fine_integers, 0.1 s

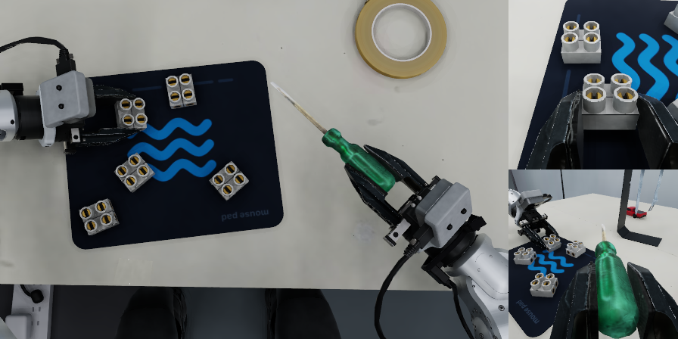R 234 -135 122, 70 71 -6, 71 -70 -1, 23. L 309 126 20, 14 -87 -47, -99 -16 1, 36. Camera 143 4 728, 14 -4 -99, -1 -100 4
23366,-13458,12175,-18090,-7513,-17062,2280,30950,12586,2042,17052,-14430,10157,3585

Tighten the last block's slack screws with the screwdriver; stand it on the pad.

23360,-13448,12187,-18084,-7512,-17062,0,30952,12582,2003,17068,-14426,10159,0
